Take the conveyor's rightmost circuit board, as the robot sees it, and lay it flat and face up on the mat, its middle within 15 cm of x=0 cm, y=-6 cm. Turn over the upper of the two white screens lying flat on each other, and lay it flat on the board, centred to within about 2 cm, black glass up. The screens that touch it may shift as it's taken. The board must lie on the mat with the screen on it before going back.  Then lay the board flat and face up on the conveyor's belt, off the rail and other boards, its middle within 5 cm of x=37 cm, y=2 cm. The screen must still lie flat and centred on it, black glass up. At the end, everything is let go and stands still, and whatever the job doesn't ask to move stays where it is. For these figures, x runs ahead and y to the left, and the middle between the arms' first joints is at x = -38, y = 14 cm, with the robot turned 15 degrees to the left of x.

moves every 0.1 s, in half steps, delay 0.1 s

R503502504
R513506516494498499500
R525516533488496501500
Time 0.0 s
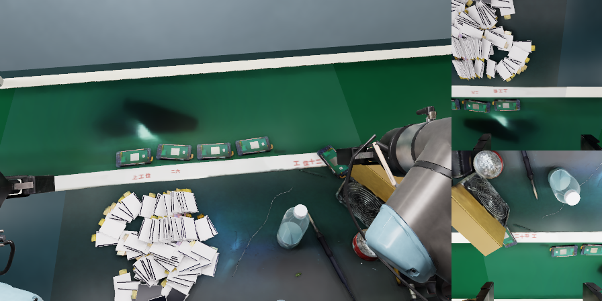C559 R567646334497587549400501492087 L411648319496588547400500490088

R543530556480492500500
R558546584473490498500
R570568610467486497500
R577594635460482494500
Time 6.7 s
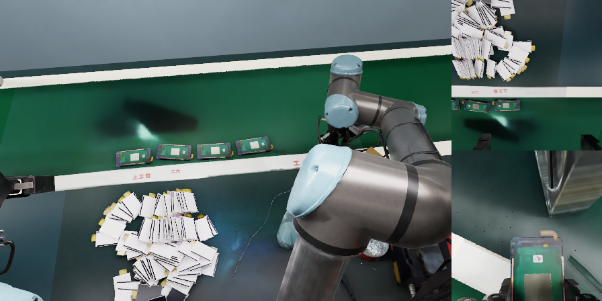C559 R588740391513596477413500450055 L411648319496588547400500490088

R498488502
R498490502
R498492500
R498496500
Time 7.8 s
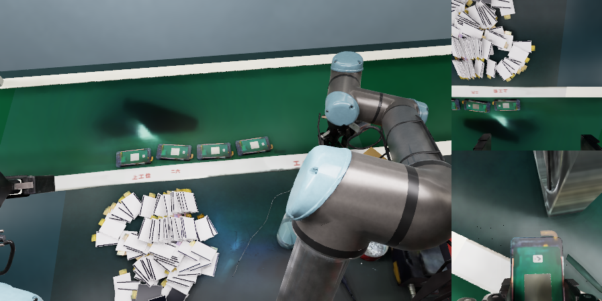C559 R587738391513597478413500450055 L411648319496588547400500490088

R464492485
R460490484
R457490482500504500490
R456490483
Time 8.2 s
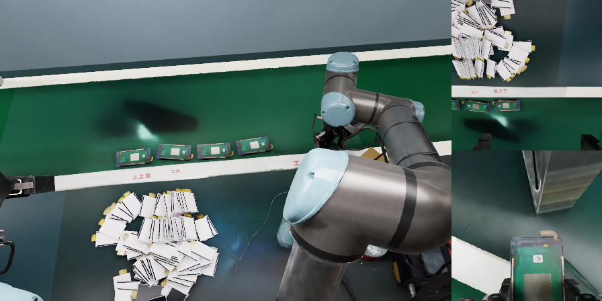C559 R583737390513597477412500452055 L411648319496588547400500490088

R456490483500504500490
R454490483
R462492485498504500490
R462492485
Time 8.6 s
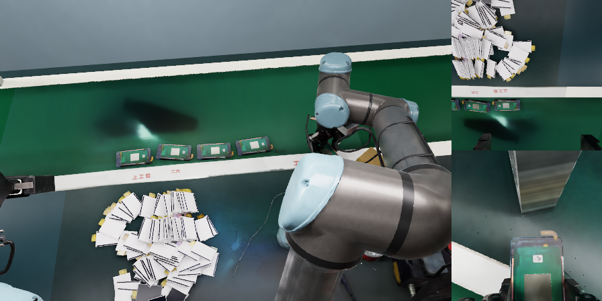C559 R578736388512597477411500453055 L411648319496588547400500490088

R462492483
R459490482500504500490
R457490482
R455490481
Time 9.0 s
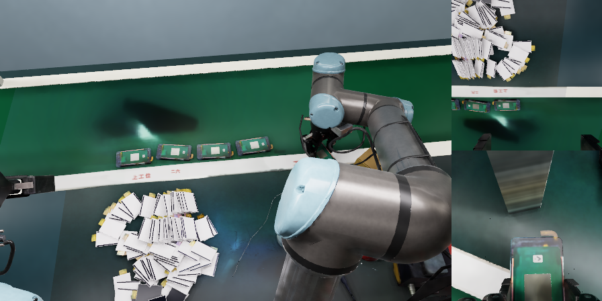C559 R573735386512597477411500455055 L411648319496588547400500490088

R455490481
R453490481500504500490
R455490481
R455492481
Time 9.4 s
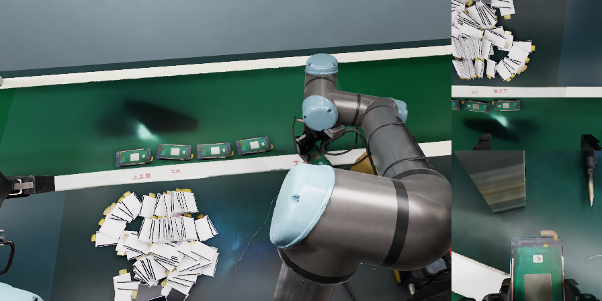C559 R568733384512597477410500456055 L411648319496588547400500490088

R455492481
R455492481498502500490
R455492479
R455492479498504500490
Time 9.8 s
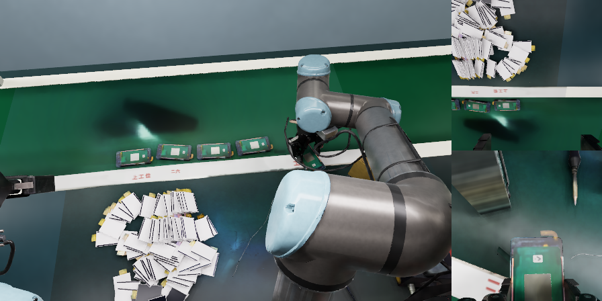C559 R562732382512597477410500457055 L411648319496588547400500490088

R457492478
R457492478
R457494478
R457494478500504500490
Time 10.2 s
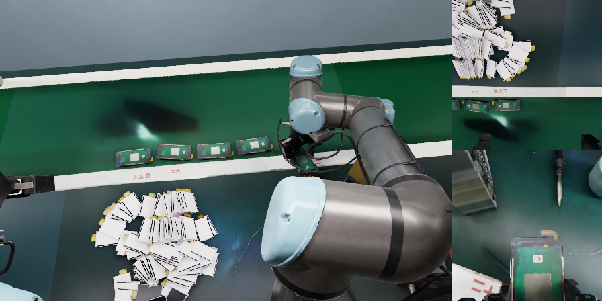C559 R557731380511597476409500458055 L411648319496588547400500490088

R457494478
R456496476
R456496476
R456496475
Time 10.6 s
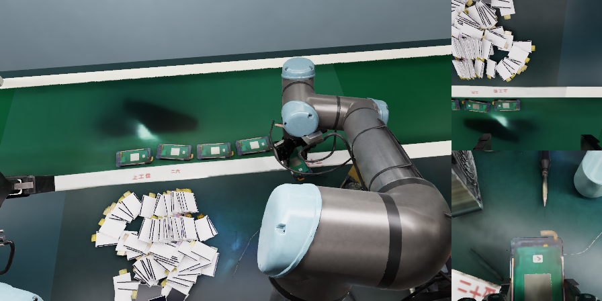C559 R552731377511597476409500459055 L411648319496588547400500490088

R456496475500504500490
R456496475
R458496476
R460496476
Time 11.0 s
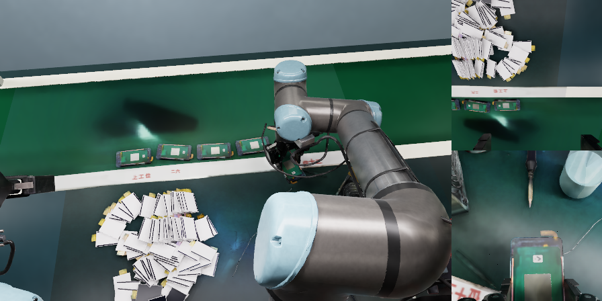C559 R547730374511597476408500460055 L411648319496588547400500490088

R460496474
R459498472500502500490
R459498472
R459498472500504500490
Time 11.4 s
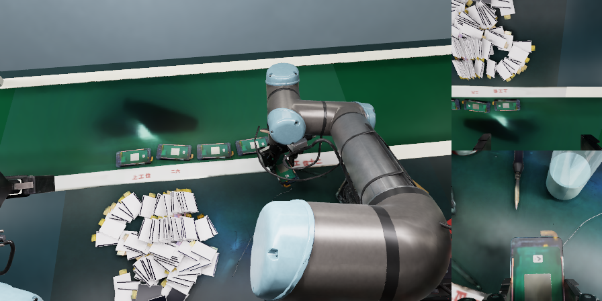C559 R542729372510597476408500461055 L411648319496588547400500490088

R459498472
R459498472
R460498474500504500490
R461500471
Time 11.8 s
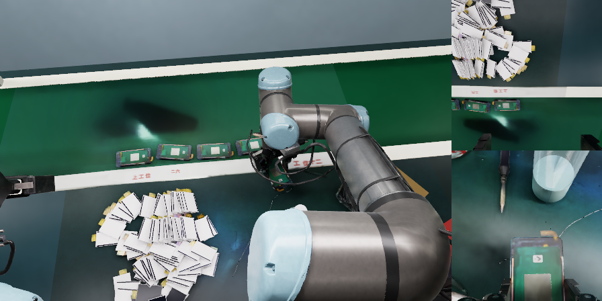C559 R537729368510597476407500462055 L411648319496588547400500490088

R461500469
R463500469
R462500467498504500490
R462500467
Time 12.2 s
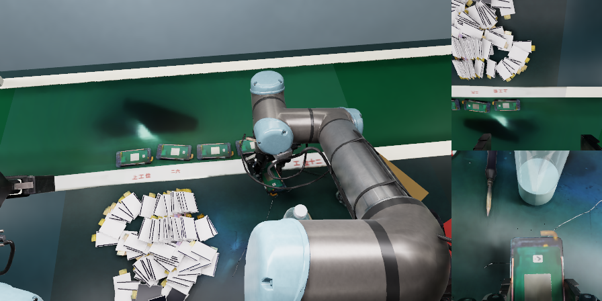C559 R532729365510597476407500463055 L411648319496588547400500490088

R462502467
R462502465
R464502467500502500490
R466502464
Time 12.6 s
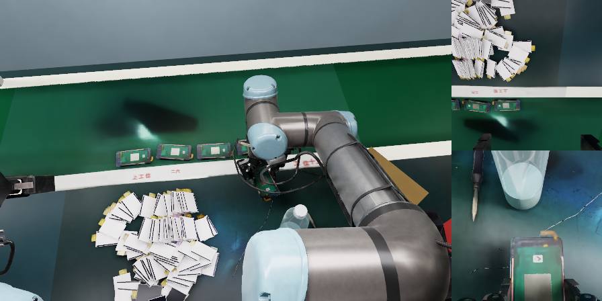C559 R528729361509597476407500465055 L411648319496588547400500490088

R468502464500504500490
R468502464
R469502461
R469502461
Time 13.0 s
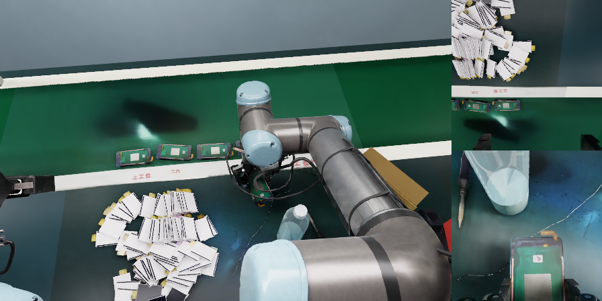C559 R524729357509597476406500466055 L411648319496588547400500490088

R469504461500504500490
R469504461
R469504461
R473504461
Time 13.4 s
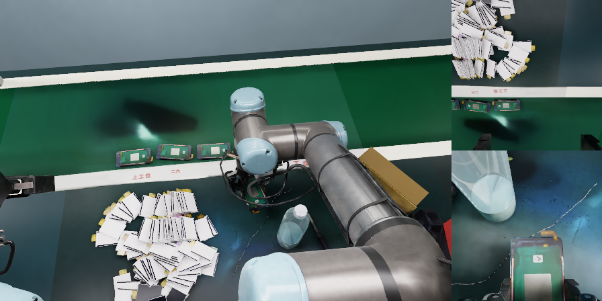C559 R520729352509597475406500467055 L411648319496588547400500490088

R475504458
R477504458500502500490
R476504456
R476504456500504500490
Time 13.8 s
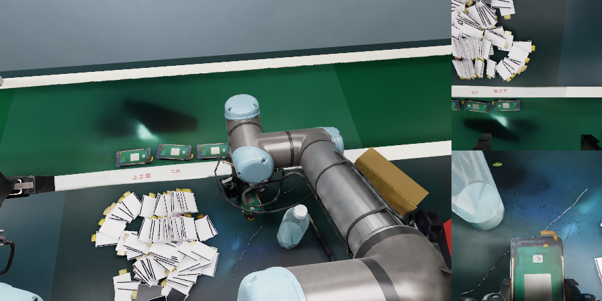C559 R517730347508597475405500468055 L411648319496588547400500490088

R478504455
R478504455
R479504457
R480504455500504500490
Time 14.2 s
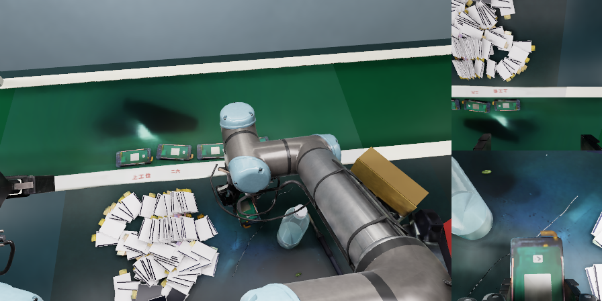C559 R514730342508597475405500469055 L411648319496588547400500490088

R484506454
R486506454
R488506451
R488506451500504500490
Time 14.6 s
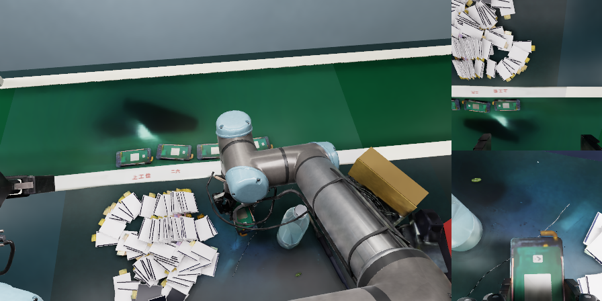C559 R512731337508597475405500470055 L411648319496588547400500490088

R488506451
R488506451
R488506453
R492506453
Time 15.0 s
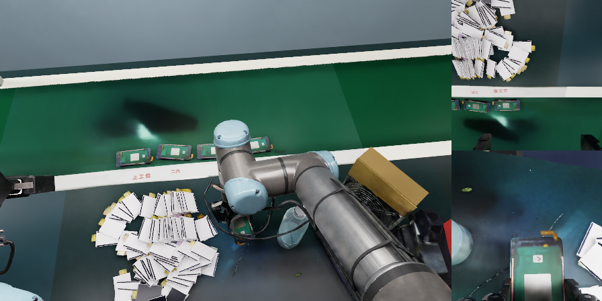C559 R510731331507597475404500471055 L411648319496588547400500490088

R496508454500504500490
R500508453
R502508453
R502508451
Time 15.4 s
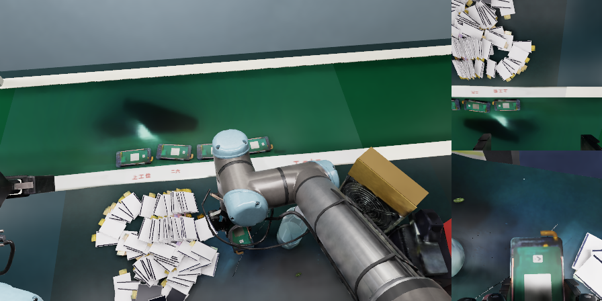C559 R510732325507597475404500472055 L411648319496588547400500490088

R504508450
R504510450500504500490
R504508452
R509510453
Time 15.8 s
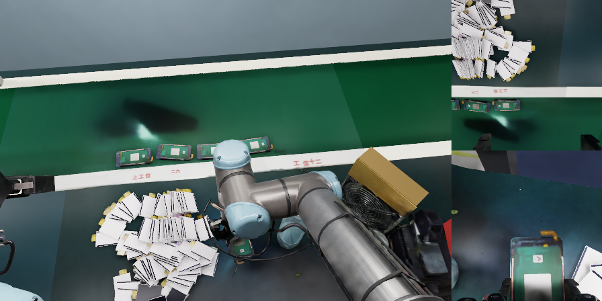C559 R510733319507597475404500473055 L411648319496588547400500490088

R513510456
R518512457
R522512457500504500490
R524512458
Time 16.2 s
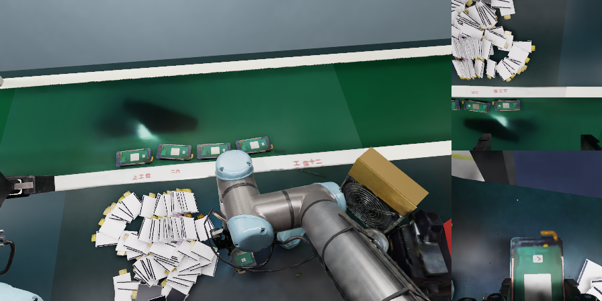C559 R511734314507597475403500474055 L411648319496588547400500490088

R526512458
R526512458
R524512460498502500490
R528514466
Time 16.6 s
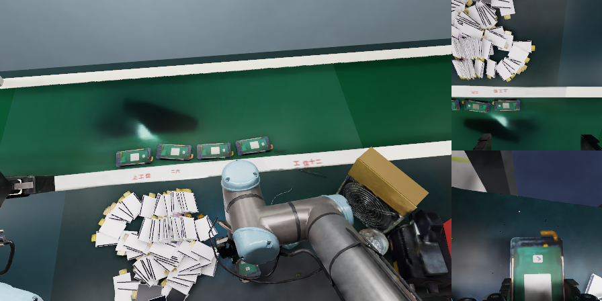C559 R514735309506597475403500476055 L411648319496588547400500490088

R532514469500504500490
R535516470
R539516471
R539516471
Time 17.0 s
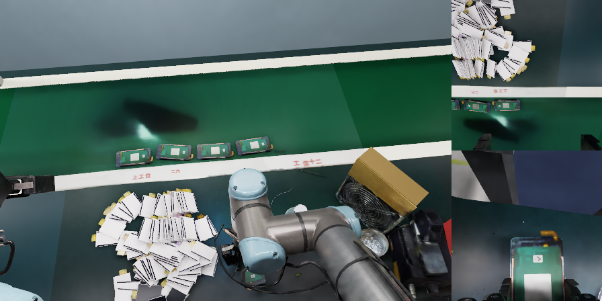C559 R517737305506597475403500477055 L411648319496588547400500490088

R541518473
R541518473500502498490
R532514479
R533518483
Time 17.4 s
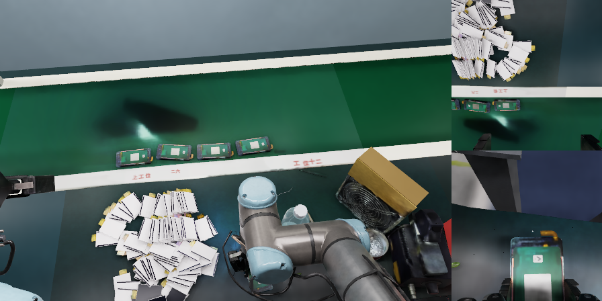C559 R522739301506597475403500478055 L411648319496588547400500490088

R532520487
R532522489
R532524489
R531524491
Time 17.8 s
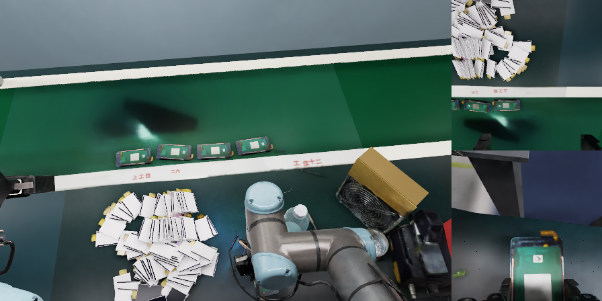C559 R526741300506597475402500478055 L411648319496588547400500490088

R529522492
R527520492
R521514494
R518514496
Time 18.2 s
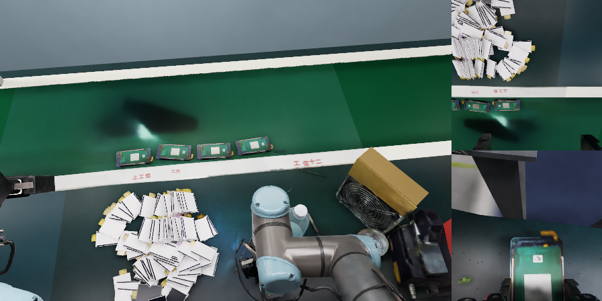C559 R529744299506597475402500478055 L411648319496588547400500490088

R514516499
R513516501
R513518501
R513518501
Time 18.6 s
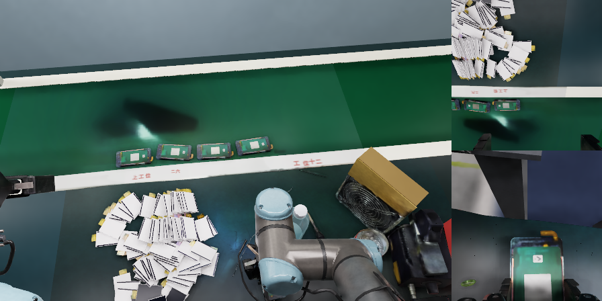C559 R530745299506597475402500478055 L411648319496588547400500490088

R510516500
R510516500
R508514500
R508512500
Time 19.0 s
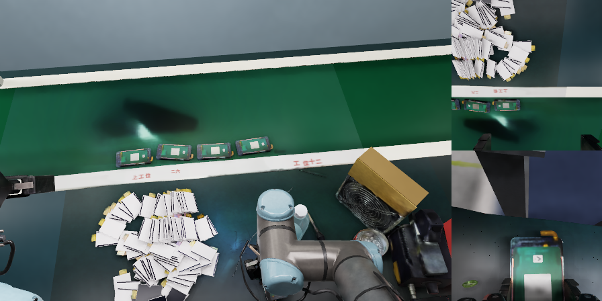C559 R532747299506597475402500478055 L411648319496588547400500490088

R508512500
R508510500
R506508501
R506508501
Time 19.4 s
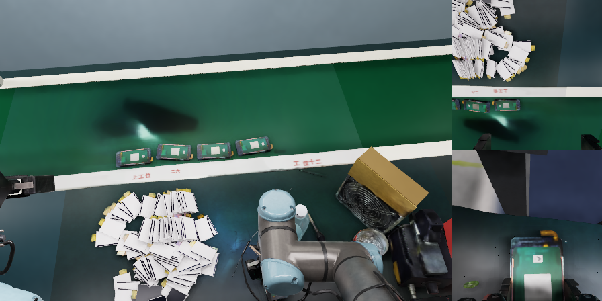C559 R532748299506597475402500478055 L411648319496588547400500490088

R506508501
R506510501
R506510501
R504510501
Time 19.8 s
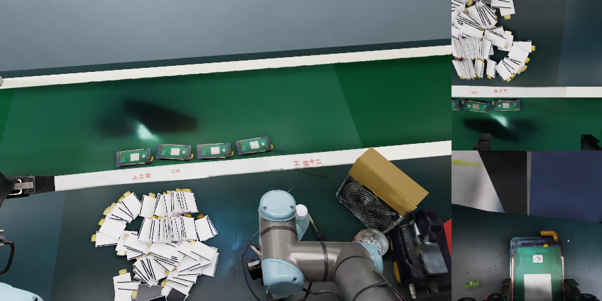C559 R533749299506597475402500478055 L411648319496588547400500490088

R504510501
R504510501
R504508501
R504508499
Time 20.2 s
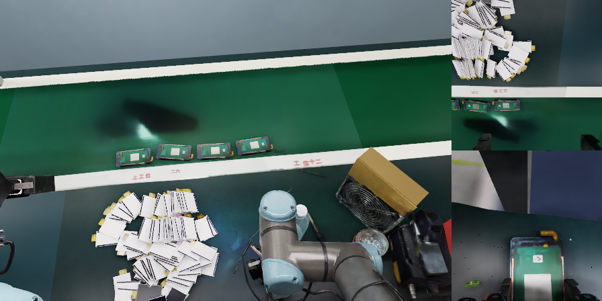C559 R533750300506597475402500478055 L411648319496588547400500490088

R504506499
R504506499
R504504499
R504504499
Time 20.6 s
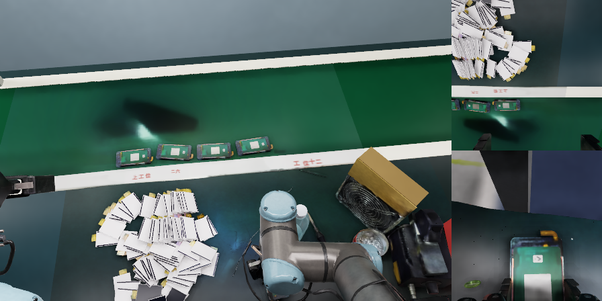C559 R533750300506597475402500478055 L411648319496588547400500490088

hold
hold
R502502498498500500514
R502500498498500500507
R500500498498500500521
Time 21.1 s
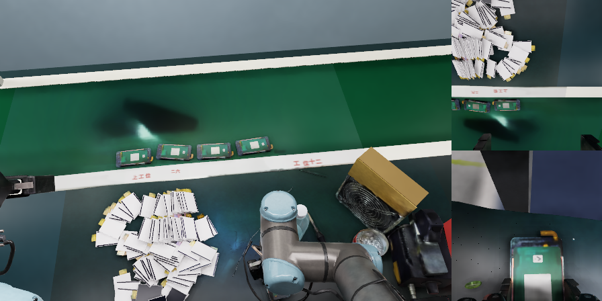C559 R534751300506597475402500478055 L411648319496588547400500490088

R500500500500500500521
R498492500500500500524
R498486502500500500512
R499466504504500501512
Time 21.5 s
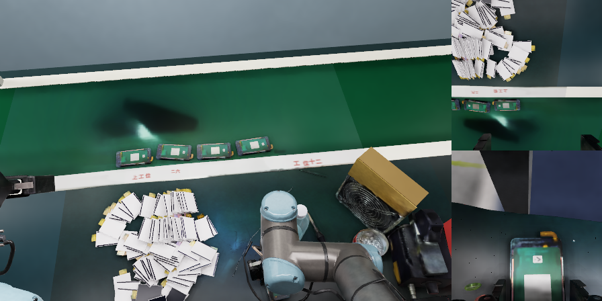C559 R534751299506596474402500478071 L411648319496588547400500490088

R499448504507500503500
R497418507515500503500
R498394509520500506500
R496370511528500506500
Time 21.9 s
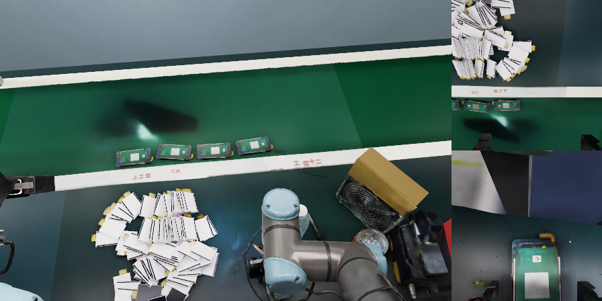C559 R534745300505597477402500478079 L411648319496588547400500490088

R497354513532500508500
R497356513534500507500
R496362511534500507500
R498388509528500506500
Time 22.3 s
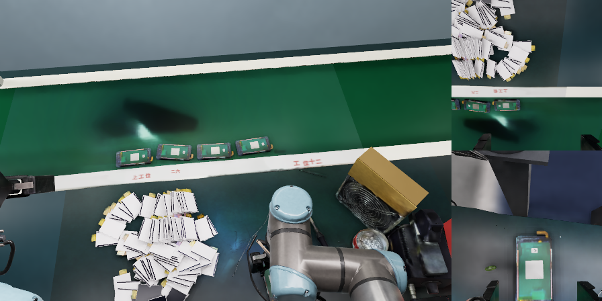C559 R534729301502599488402500478079 L411648319496588547400500490088

R497410507522500506500
R497440505515500503500
R498462502509500502500
R498480502
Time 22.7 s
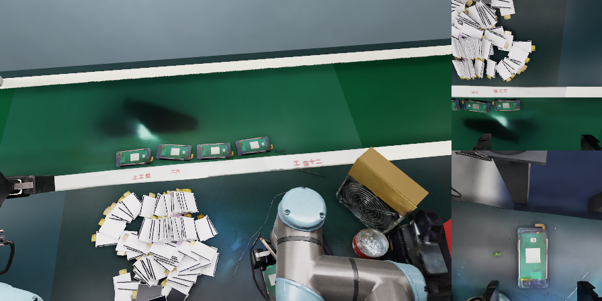C559 R533718302500600498402500478079 L411648319496588547400500490088

R498488500
R498494500
R498496500
hold
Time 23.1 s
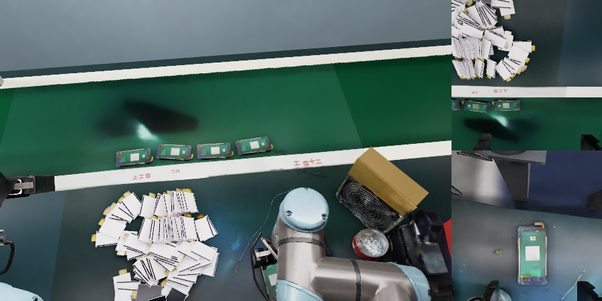C559 R533716302500600499402500478079 L411648319496588547400500490088

hold
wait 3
L500500500500500500491
L500500500500500500491
L500500500500500500491
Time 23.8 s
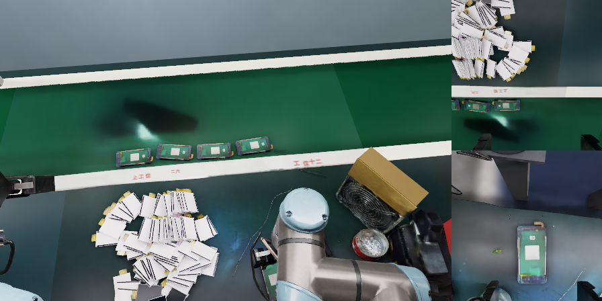C559 R533716302500600500402500478079 L411648319496588547400500490088

hold
hold
hold
hold
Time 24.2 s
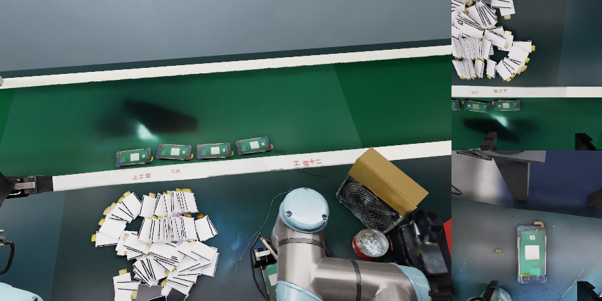C559 R533716302500600500402500478079 L411648319496588547400500490079

L510510510498504500500
L539536539493518506500
L584578578484538510500
L639632618475562516500
L696690643466584522500
L667664616471572518500
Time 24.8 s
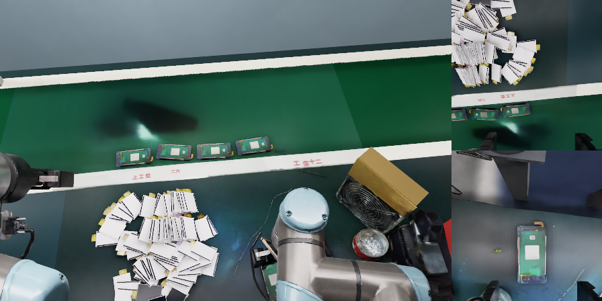C559 R533716302500600500402500478079 L420656327499590543400497504079

L703706609467586519500
L652656572477564515500
L691702564471580516500
L646658541478560513500
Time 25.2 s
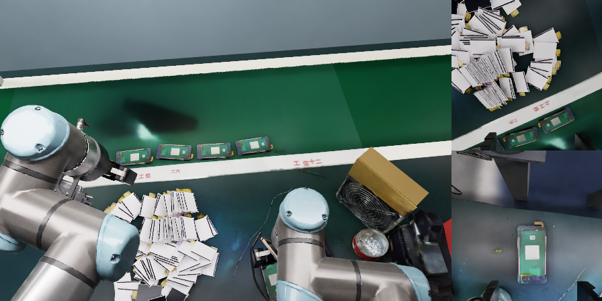C559 R533716302500600500402500478079 L442678341503595530407491536079

L684708529473578516500
L640662516478560513500
L669706497473574516500
L627658492480558510500
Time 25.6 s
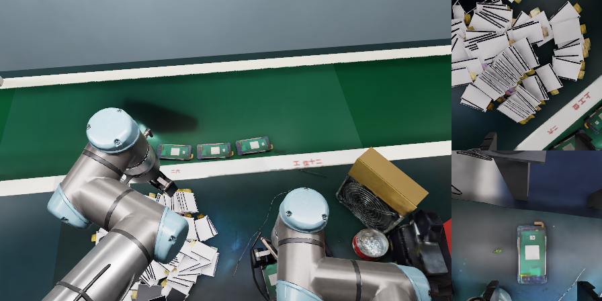C559 R533716302500600500402500478079 L461699346504598519422491562079

L646692474476568513500
L646704457474572514500
L616666459480558510500
L605658454480554510500
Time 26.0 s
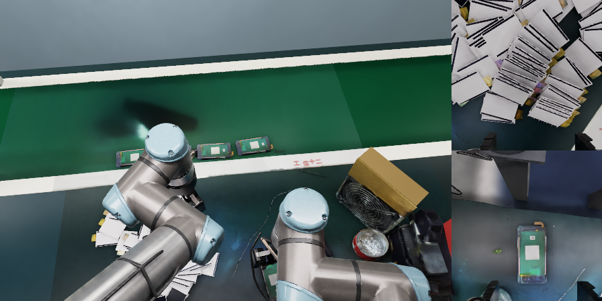C559 R533716302500600500402500478079 L479722344503600508443495582079

L577622457485542507500
L553586469489530504500
L532554479493518504500
L516530488496510501500
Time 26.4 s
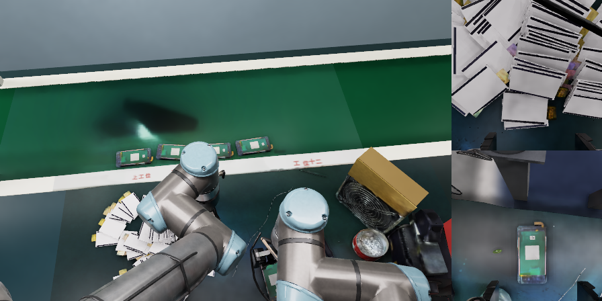C559 R533716302500600500402500478079 L489737339500600501459499591079

L507516494
L504508497
L502504498
hold
